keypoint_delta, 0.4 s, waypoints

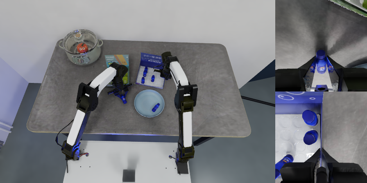R 210 942 615, 5 98 20, 97 0 -24, 2. L -80 966 469, 17 93 -33, 91 -2 41, 22. Camera 981, 2 88 47, 100 -2 0

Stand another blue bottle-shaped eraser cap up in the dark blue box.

R500500500505500499496500501 L524450483492508539511515561
